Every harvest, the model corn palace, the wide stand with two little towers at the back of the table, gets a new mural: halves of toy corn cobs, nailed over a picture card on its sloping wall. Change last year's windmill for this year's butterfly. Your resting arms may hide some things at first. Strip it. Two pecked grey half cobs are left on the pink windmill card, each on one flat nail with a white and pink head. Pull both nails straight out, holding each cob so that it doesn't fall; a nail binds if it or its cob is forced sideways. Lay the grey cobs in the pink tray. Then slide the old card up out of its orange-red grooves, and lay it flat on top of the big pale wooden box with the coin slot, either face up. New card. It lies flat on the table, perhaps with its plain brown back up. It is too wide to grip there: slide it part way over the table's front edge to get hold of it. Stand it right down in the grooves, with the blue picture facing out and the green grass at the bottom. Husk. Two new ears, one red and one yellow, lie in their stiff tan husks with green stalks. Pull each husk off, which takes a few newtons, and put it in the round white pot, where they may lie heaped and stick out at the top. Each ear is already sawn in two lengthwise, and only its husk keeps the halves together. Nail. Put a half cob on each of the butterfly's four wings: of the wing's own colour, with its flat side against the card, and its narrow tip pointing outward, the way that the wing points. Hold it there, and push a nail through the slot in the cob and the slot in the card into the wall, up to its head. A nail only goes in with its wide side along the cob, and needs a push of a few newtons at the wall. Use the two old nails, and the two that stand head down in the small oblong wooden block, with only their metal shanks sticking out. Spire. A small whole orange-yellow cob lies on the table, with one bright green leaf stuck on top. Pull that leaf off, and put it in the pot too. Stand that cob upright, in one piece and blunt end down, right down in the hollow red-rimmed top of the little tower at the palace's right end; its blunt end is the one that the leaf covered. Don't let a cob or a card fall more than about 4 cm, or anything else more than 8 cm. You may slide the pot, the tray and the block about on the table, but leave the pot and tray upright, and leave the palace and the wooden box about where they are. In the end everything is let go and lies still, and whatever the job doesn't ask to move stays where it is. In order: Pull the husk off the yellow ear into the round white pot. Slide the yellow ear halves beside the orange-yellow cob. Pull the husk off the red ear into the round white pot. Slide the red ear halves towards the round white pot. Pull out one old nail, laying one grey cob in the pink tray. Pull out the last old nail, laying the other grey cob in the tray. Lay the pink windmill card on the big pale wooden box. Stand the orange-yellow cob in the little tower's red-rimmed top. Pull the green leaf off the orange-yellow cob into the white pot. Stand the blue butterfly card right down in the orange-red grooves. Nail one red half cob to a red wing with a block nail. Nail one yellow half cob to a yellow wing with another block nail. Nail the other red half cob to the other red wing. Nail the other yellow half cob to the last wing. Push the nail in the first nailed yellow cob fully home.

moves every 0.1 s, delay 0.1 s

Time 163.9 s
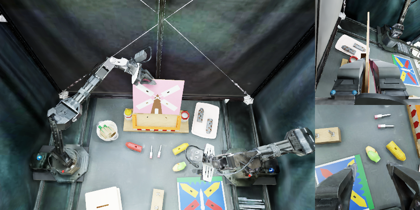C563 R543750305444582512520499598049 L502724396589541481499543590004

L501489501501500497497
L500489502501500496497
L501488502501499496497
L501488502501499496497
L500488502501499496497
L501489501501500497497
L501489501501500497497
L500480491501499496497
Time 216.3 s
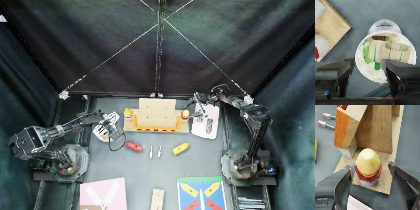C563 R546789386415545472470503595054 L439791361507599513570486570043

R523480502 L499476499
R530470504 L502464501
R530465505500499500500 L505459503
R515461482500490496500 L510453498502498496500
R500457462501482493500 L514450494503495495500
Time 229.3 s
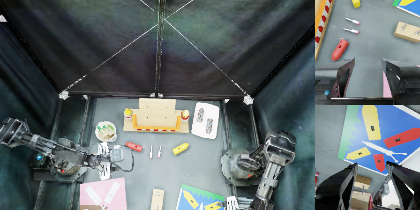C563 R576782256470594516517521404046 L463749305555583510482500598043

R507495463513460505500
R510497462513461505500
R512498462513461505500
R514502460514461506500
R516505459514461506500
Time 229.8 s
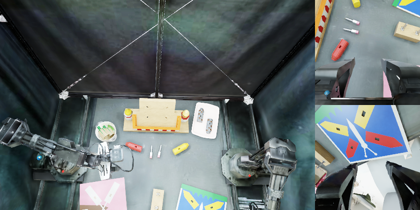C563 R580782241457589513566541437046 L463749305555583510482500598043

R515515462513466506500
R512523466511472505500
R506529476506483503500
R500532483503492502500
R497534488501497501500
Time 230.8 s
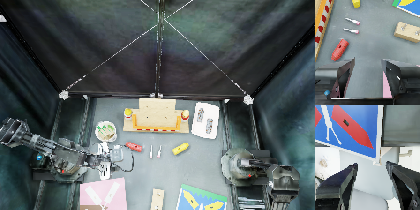C563 R585802225448585507582552476046 L463749305555583510482500598043

R498500501
R498499500
R498499501
R498499501
R497499501
R498499500
R498499500
R498499501
R498499500
R495506501
R490512502
R491510502
R491509503502499501500
R491509503
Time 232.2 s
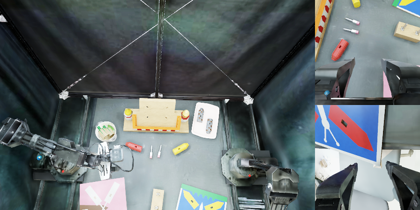C563 R583805225448585507582552476046 L463749305555583510482500598043

R491510503
R493506502
R494505502
R495505502501498501500
R493506503
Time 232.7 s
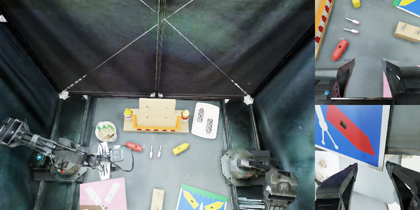C563 R581809225448585507582552477046 L463749305555583510482500598043

R494506502
R494505502
R496504502
R497502503
R498500503
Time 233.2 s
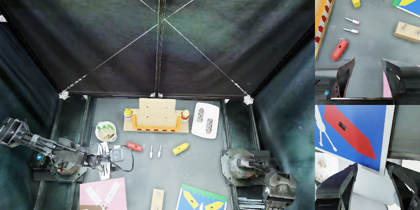C563 R579811225448585507582552478046 L463749305555583510482500598043

R498500503
R498500502
R498499501
R498499501
R498500502
R498499502
R498499502
R498500502
R498499502
R498499502
R498499502
R498498502500499503460
R498496501500499504460
R499493500501499505464
R501491500501499506466
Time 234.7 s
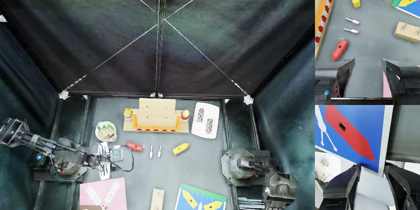C563 R578810226445583508580555478034 L463749305555583510482500598043

R501486499501499510467
R500482498501499513469
R499477498501499516472
R499474498502499518476
R499473498502499520479
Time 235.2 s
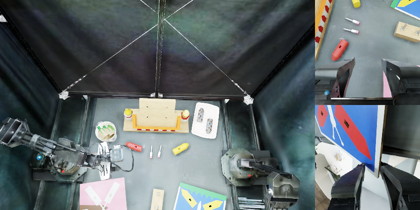C563 R577803227431572510569569480020 L463749305555583510482500598043

R499472497502499521482
R499473496501500519485
R501475495501500517488
R501480495501500514490
R503483495500500511492
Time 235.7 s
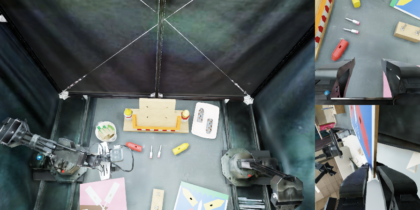C563 R576793227414549513547587483007 L463749305555583510482500598043

R504490495499500506494
R504495495499500502495
R503498495499499500495
R503498495499499500496
R503498495
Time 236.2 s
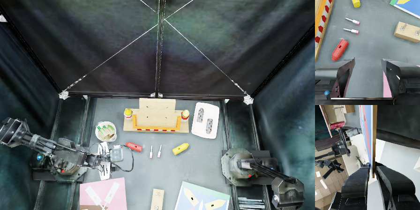C563 R576790227411543514540590483005 L463749305555583510482500598043

R503499495
R503499495
R503499496
R503498495
R503498495
R503499496
R503498495
R503498495
R503498495
R503499496
R502499497
R502500498
hold
R501499499
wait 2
R501486504 L504502503510511503500
R501473508 L507503507520521506500
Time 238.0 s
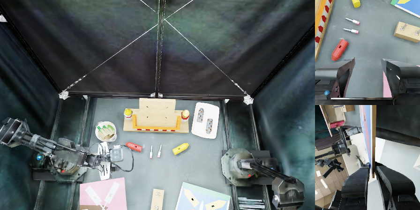C563 R576790226411543513540590483005 L463749305555583510482500598043

R500463513 L510502508525526507500
R499460517 L512500508526527508500
R497460518 L513499507526528509500
R496460518 L513498508526528509500
R477459521501508500497 L513498507526528510500
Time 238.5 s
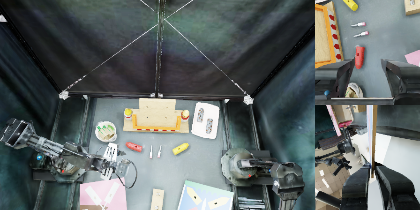C563 R577774230411544512541589482004 L466752309549584522527461588043

R459460524501516500497 L513497507526527511500
R440465528500523500497 L513497505526527512500
R432470529499526499497 L514496505525527512500
R432477532498526499497 L514496504524527513500
R432481534498526499497 L515495504524527513500
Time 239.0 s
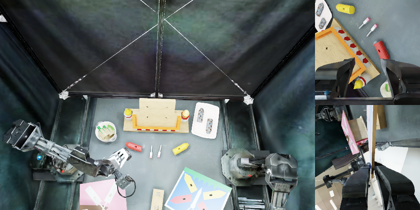C563 R557760240418545534537589471004 L471753312545582536568443546043

R435485540499525499497 L515495503524526514500
R437487542499524499497 L515495502524526514500
R440487548499523500497 L515494501524526515500
R443488552499523500497 L515494501524525516500
R447488557499522499497 L514495501524525517500
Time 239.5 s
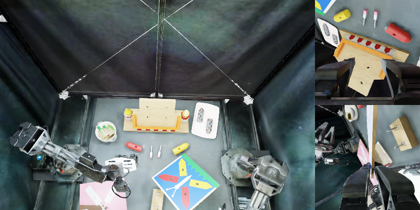C563 R529754258436548560524587457004 L477753314542577548590457490043

R451490559499522499497 L514495500524524517500
R457489563499522499497 L515494499524524518500
R461490567499521499497 L515494498524524519500
R467488569499520499497 L514495497524523519500
R471487572499520499497 L514494497524523519500
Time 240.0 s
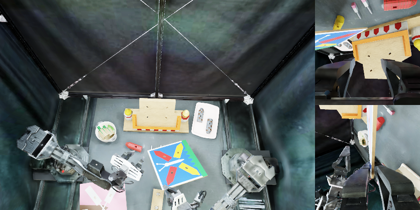C563 R510750284459550576510585449004 L483753315540569560584499446043

R483490548500514500497 L514494497524522520500
R492493524500507500497 L514494496524521521500
R498496504 L514495495524521522500
R499497501 L514496494524520522500
R499498501 L514497493524520523500
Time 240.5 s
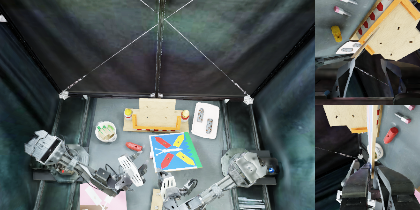C563 R504748299471551581502585447004 L489753314540559570552548430043

R499497501 L513498493525519524500
R499497502 L513497493525518524500
R500496502 L513498492525518524500
R499496502 L508497495516511515500
R499497502 L503494497507505505500
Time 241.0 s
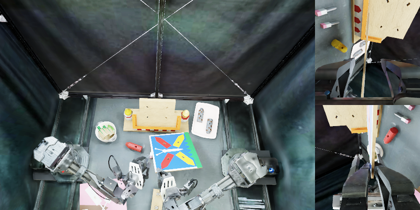C563 R504748299471551581502585447004 L494755312541548578509582444043

R499497502 L501493499
R500496502 L500492500
R500497502 L499493500
R499496502 L500493499
R499497502 L500493500
R499496502 L500493500
R500497502 L500493500
R500497502 L500493500
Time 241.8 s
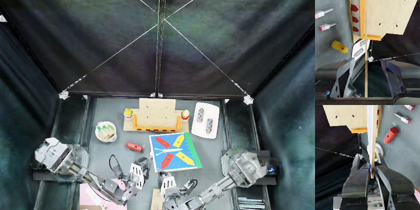C563 R504748299471551581502585447004 L495755311542546579503586449043

R499496502 L499495499
R499496502 L499495500
R499497501 L500496500
R499497502 L499496500
R500497502 L499496500
R500497502 L500496500
R499497502 L499496500
R499497502 L500496500
R500497502 L500496500
R500497502 L499496500
R500497502 L499497500
R499497502 L499496500
R500497502 L503504504
R500498501 L506512509499499501500
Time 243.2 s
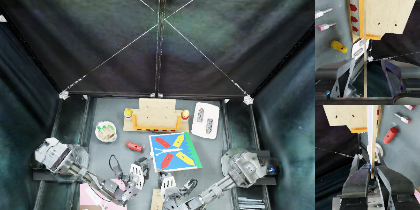C563 R504748299471551581502585447004 L496754311542545579503586449043

R500497502 L507515513
R500497502 L507516517
R499497502 L506513517
R499497502 L504511515
R500498502 L503510514
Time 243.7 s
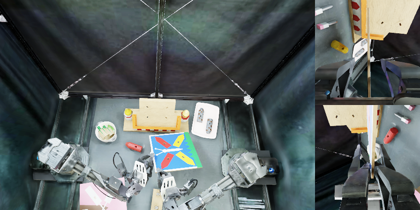C563 R504748299471551581503585447004 L499758314542546578503585448043

R500498502 L501508511
R499498501 L500508510
R500498501 L500509510
R499498501 L500509511
R499498501 L501509512
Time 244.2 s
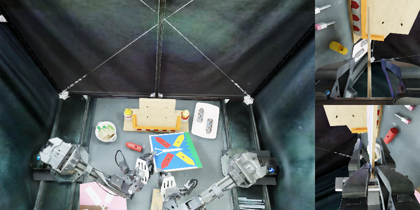C563 R504748299471551581503585447004 L501760317543546578503585448043

R499498501 L500508510
R499498502 L499506508
R500498502 L498506506
R500498501 L497505505
R499499501 L497505505
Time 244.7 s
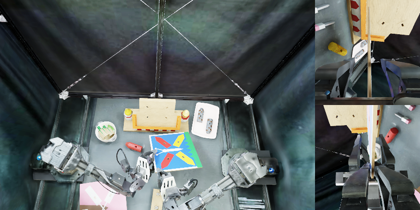C563 R504748299471551581503585447004 L502761319542546578503585448043

R499499501 L497505505
L497504505
R499498502 L497505504
R499498501 L497505505
R500498501 L497505504
L497505504
L497504505
L497504504
L498502503
L498502501
L499501502
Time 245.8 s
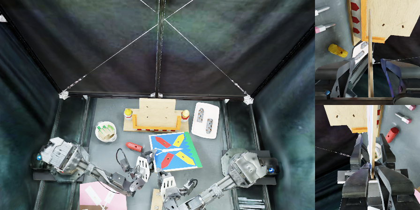C563 R504748299471551581502585447004 L501762320542546578502586448043

L499500502
L499501502
L499500502
L499501502
L499501502
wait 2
L501496500500500498500
L500493501
L501493501
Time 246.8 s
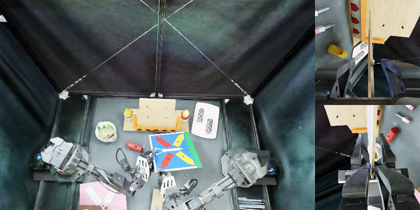C563 R504747299471551581502585447004 L501762320541546579503586448043

L500495500
L500494500
L500495500
L500494500
L500495500
L500495500
L500494500
L500494500
L500495500
L500494500
L500494500
L500495500
L500495500500501499460
L500495500500501499460
L500495500500500499471
L500495500499500499491
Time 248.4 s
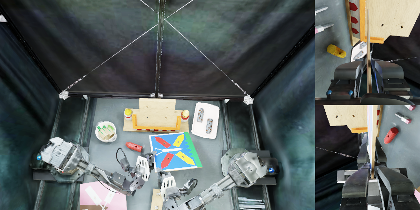C563 R504748299471551581502585447004 L501762321542545579503586449009

L499497499
L499497499
L500497498
L500497498
L499498498
L500496498
L500497498
L499497498
L500497497
L500497498
L499498498
L499498498
L500497498
L500498498
L500497498
L500498497
R499500500500500500537 L500498497
R500500500500500500537 L500497498
R500502499500500500527 L500498499
R500503498499500500507 L501497499
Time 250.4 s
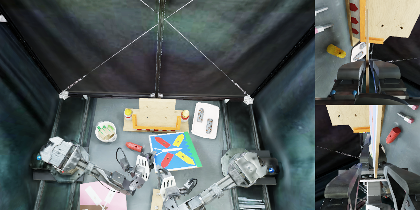C563 R504747300471550582502586448032 L501761321541546579503585448004

R501503498 L501496499
R501504498 L501497499
R501504498 L501496499
R501504498 L501496499
R501504498 L501496499
R501504497 L500497499
R501504497 L501496499
R501503498 L500496500
R500502498 L501496500
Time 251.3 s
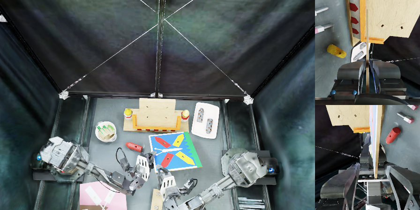C563 R504747300471550581501585448039 L501762321542546578503585448004

L501496499
L500496500
L500496500
L501496500
L500496500
L500496500
L501496499
R504494488 L501496499
R509486475 L501496499
R512481465 L500496500
R512480463499500501500 L500496500
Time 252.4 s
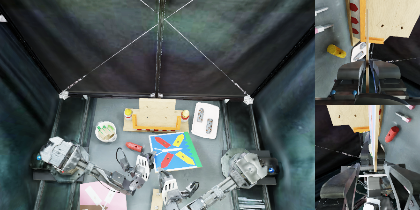C563 R506744295471551581501585447039 L501762321542546578503585448004

R514480466495503505500 L501496500
R515480467492506509500 L500497500
R517481473488510515500 L494490497489494493497
R517482477485512518500 L487484495477487487497
R515485485483513520500 L485479492470483483497
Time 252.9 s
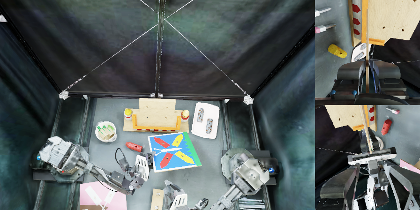C563 R513735281470555578484578439039 L500761320540550577508581442004

R513485492482513520500 L487478490468482482497
R511486498482514520500 L488480490468481483497
R509487502481515520500 L491481488467480483497
R509490504481516520500 L493480487467479484497
R508491506481516520500 L495479488467479484497
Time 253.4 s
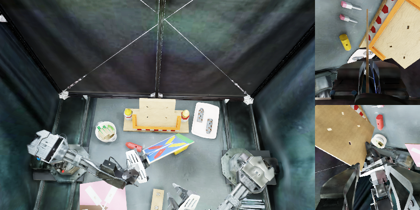C563 R517731278468564570452553430039 L493755316536571560541546421004

R507496509482516518500 L497478488468478484497
R506498512482517517500 L499478489468477484497
R505499514482518517500 L502478490468476485497
R504500515482519517500 L504478492469475486497
R505502515482519516500 L507476494470474486497
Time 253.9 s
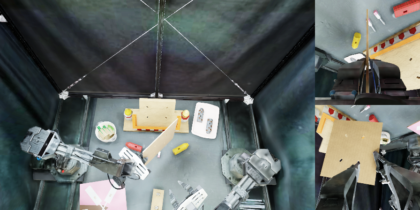C563 R521728281464573559421510439039 L491748311537587532575492434004

R505504514482519515500 L508477496470473487497
R506504515482519515500 L511477500470472488497
R506506514482520515500 L513477503470472489497
R506507514482520515500 L516477507471471490497
R506508514482520514500 L517478509471471490497
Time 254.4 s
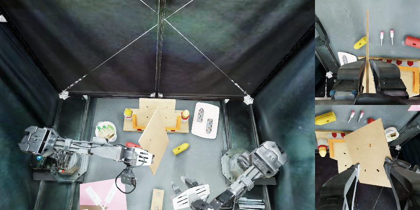C563 R524729286461578549409475468039 L494740311543590510589460481004

R506508514481520513500 L520480514472470491497
R506510514481521513500 L521481517472470492497
R507511514481522512500 L523484523472469494497
R507511514481522512500 L524484527472469495497
R508512513481522511500 L524485532471469495497
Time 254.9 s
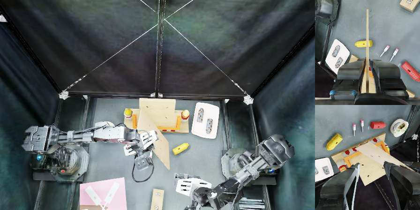C563 R527732292458582540413452508039 L500733319551586496580455540004

R507513512481522511500 L523485536472470495497
R508514512481522511500 L521484543472470495497
R508514512481523511500 L521483547471470495497
R508515511481523510500 L518481554470471494497
R508516510480523509500 L516480558470472494497
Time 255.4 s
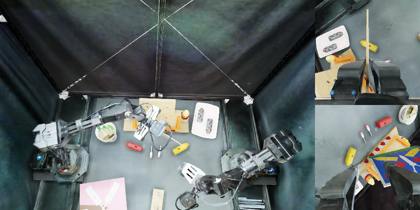C563 R531736296455584531430445546039 L508728335559580488551475582004

R509517509480523509500 L510477565471473493497
R509517510480523508500 L506475567471475492497
R508517509481523508500 L499472568473479490497
R508518509481523508500 L494469567474482489497
R509517508480523508500 L487468563478486488497
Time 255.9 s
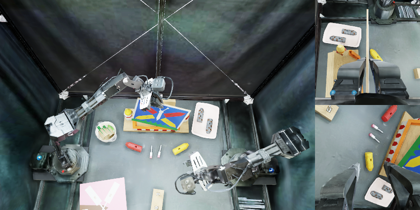C563 R536742300452585522464458584039 L510720366572566481511517598004

R510515508480524508500 L482468558481489488497
R510515508480524508500 L483475546486493489497
R510515507480524508500 L487482537490495491497
R509514506480523507500 L494496527495498494497
R509513506480523507500 L500507523498499496497
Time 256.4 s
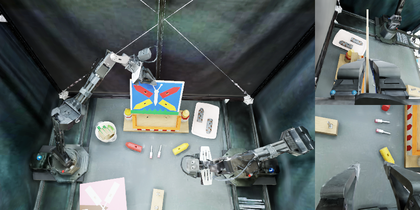C563 R541747303447583515503484599039 L502713390582553479500538593004

R505511503486515504500 L502505514499500497497
R501508502494507501500 L503498506
R499507501498502499500 L501492503500500497497
R498506500 L501492501
R498506500 L502492501
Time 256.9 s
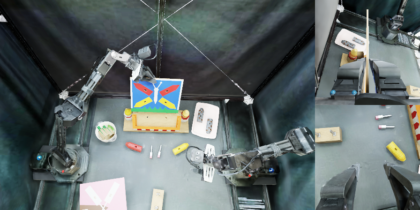C563 R544749304444582512518499598039 L502716394583552478500539592004

R498506500 L501492501
R498506501 L501492501
R498506501 L501493501
R498506501 L501493501
R498506501 L502492501500500497497
R498505501 L502492500
R497505501 L501492501
R497505501 L502492500
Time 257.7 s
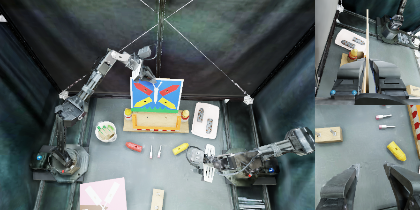C563 R544749304444582511518499598039 L502716394582552478500539592004

R498506501 L501492501500500497497
R497505501 L501493501
R497505500 L501492501500499497497
R497505501 L503497502499499497497
R498506501 L504503502498500497497
R498506501 L503505502498500497497
R498506501 L503506502498500497497
R497505501 L503505503498499497497
R498506501 L503503503498499497497
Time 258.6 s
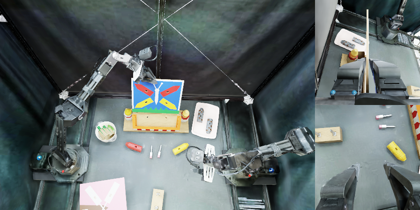C563 R544749304444582511518499598039 L503719394583551477501540592004

R498506501 L503502503497499497497
R497505501 L503501502498500496497
R497505501 L502500503498500497497
R497505501 L502499502498499498497
R498506501 L501497501
